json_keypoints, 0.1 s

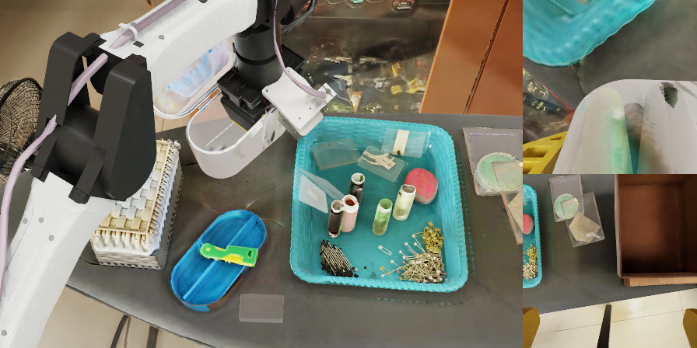R 275 -352 304, 47 1 -88, -1 -100 -1, 94. L 488 110 58, 16 -4 -99, -83 54 -16, 45. Camera -124 -1 709, 60 12 -79, 18 -98 0
{"right": {"points": [217.6, -352.4, 410.1, 274.9, -294.8, 305.0, 274.1, -408.6, 303.9]}, "left": {"points": [468.7, 114.5, 176.2, 461.1, 127.2, 52.8, 514.6, 92.2, 62.9]}}

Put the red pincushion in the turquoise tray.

{"right": {"points": [217.6, -352.4, 410.2, 275.2, -294.8, 305.3, 274.2, -408.8, 304.0]}, "left": {"points": [474.6, 120.6, 144.7, 457.0, 134.0, 22.9, 508.0, 101.6, 27.1]}}
